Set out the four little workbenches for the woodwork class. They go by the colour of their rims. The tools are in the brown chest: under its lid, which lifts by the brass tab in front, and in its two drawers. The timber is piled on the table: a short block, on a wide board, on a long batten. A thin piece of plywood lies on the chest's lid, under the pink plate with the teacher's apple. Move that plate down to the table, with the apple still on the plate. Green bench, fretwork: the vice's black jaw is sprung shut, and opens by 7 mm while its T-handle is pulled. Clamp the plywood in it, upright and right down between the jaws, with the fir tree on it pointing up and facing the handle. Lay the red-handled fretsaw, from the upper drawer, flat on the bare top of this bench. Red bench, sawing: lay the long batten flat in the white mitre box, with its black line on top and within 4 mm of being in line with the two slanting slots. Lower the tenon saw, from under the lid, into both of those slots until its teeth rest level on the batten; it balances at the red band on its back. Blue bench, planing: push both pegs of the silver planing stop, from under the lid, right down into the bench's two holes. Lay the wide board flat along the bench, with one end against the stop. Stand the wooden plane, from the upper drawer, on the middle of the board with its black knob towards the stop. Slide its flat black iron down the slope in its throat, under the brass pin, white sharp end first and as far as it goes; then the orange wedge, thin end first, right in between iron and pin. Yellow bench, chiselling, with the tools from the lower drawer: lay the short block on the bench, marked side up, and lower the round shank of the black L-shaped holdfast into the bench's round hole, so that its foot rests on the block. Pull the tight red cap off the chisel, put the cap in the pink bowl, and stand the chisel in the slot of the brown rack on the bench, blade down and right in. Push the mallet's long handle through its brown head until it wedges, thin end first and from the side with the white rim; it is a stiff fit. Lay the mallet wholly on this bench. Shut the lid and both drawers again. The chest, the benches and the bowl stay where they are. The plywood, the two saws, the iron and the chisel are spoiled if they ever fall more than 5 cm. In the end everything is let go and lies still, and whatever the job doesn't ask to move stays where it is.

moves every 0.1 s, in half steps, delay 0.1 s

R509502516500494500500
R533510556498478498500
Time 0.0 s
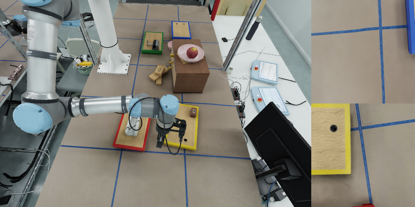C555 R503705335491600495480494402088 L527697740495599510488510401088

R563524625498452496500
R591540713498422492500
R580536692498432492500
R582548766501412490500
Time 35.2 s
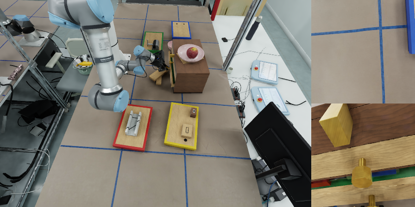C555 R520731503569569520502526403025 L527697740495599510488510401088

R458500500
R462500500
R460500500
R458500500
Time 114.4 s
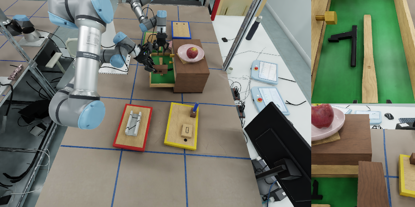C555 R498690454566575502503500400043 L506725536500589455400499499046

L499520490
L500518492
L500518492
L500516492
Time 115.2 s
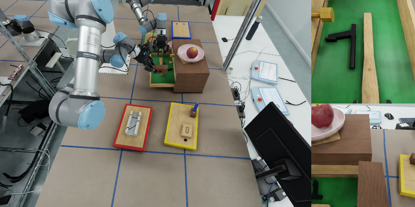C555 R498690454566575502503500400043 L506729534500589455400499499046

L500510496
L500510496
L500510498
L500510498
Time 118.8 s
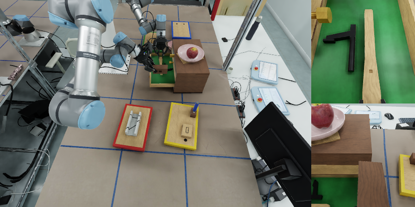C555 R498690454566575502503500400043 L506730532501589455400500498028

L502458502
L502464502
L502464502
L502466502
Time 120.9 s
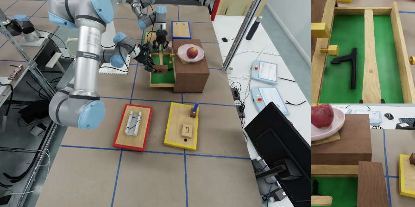C555 R498690454566575502503500400043 L505709524501589455400500498028

L476362431
L484414459
L491452478
L495476488
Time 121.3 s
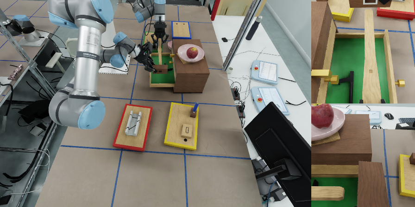C555 R498690454566575502503500400043 L502691514501589455400500498028

L498488494
L500494496
hold
hold
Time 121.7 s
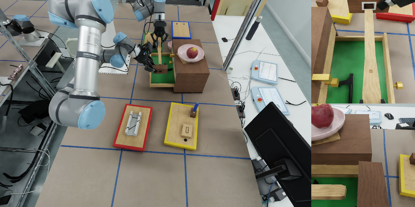C555 R498690454566575502503500400043 L502689513501589455400500498028

hold
hold
hold
L500504502
L500504502
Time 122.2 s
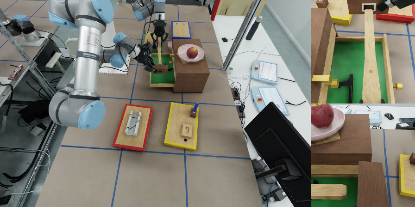C555 R498690454566575502503500400043 L502688513501589455400500498028

L500504502
hold
hold
hold
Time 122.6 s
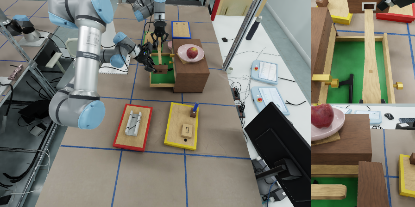C555 R498690454566575502503500400043 L502689513501589455400500498028

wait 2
R500500506
R501498510
R503498514502500500490
R503498516
R503498516
R501498514
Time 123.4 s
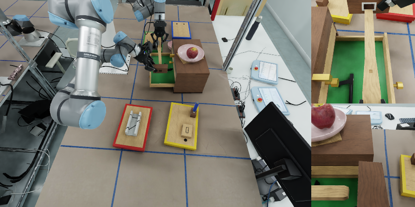C555 R498690455566575502503501400043 L502689513501589455400500498028

R501500514502500498490
R501500512
R501500512
R499500512
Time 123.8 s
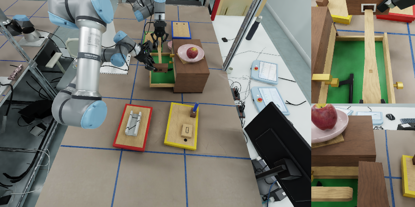C555 R498690457567574503503501400043 L502689513501589455400500498028

R499500512
R498500508
R498502508
R498502508
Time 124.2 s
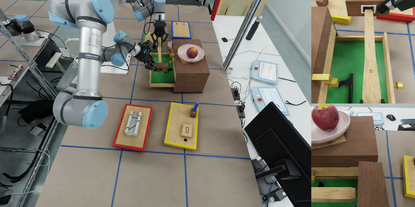C555 R498690458567574503503501400043 L502689513501589455400500498028

R498502508
R500502508
R500502508
R500500508
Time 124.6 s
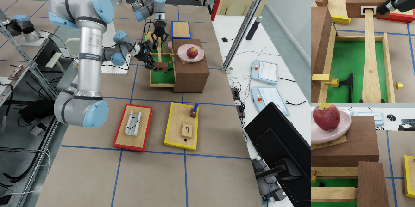C555 R498690459567574503503502400043 L502689513501589455400500498028

R498500508
R498500508
R499502510
R498500508
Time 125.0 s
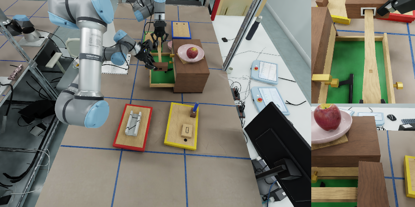C555 R498690460567574503503501400043 L502689513501589455400500498028

R498500506
R500500504
hold
hold
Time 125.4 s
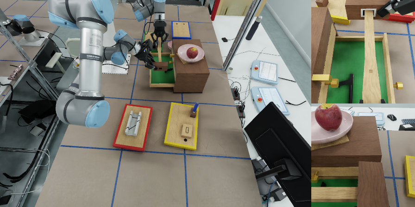C555 R498689461567574503503502400043 L502689513501589455400500498028

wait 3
L501500490
L501500480
L500502468
L502502460
L502502462
L502502460
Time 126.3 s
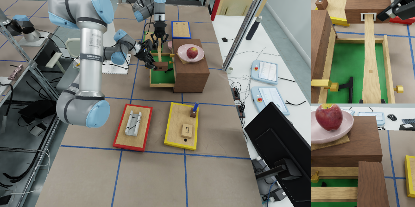C555 R498690461567574503503502400043 L502689510501589455400500498028

L502502458
L500502462
L500502458
L500502456
